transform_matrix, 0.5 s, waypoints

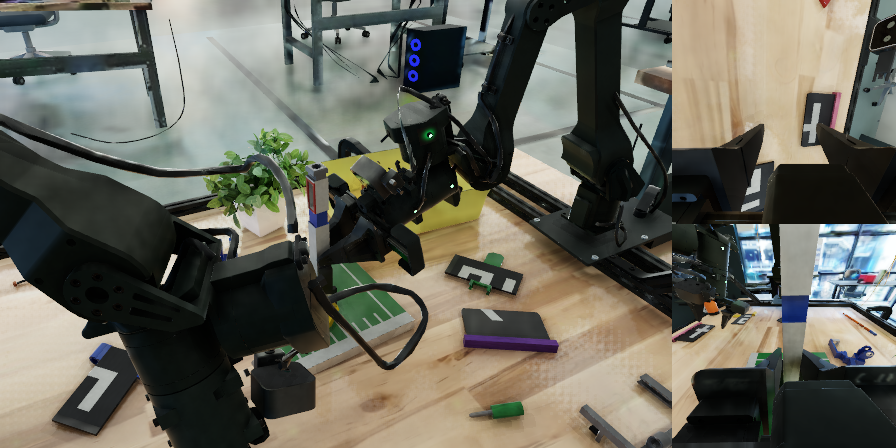R 43 -28 96, -8 96 -28, 100 8 0, 18. L -193 140 48, -38 -13 -92, -92 -6 38, 58. Camera -391 168 452, 75 -37 -55, -45 -89 0
right matrix: -0.023 0.996 -0.082 0.043 0.281 0.085 0.956 -0.028 0.960 -0.001 -0.282 0.096; gripper: 0.018
left matrix: 0.102 -0.921 -0.375 -0.193 -0.989 -0.055 -0.134 0.140 0.103 0.385 -0.917 0.048; gripper: 0.058

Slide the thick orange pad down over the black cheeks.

right matrix: -0.027 0.997 -0.075 0.042 0.282 0.079 0.956 -0.028 0.959 0.005 -0.283 0.096; gripper: 0.000
left matrix: 0.150 -0.933 -0.328 -0.289 -0.773 -0.317 0.549 0.244 -0.616 0.171 -0.769 0.068; gripper: 0.073
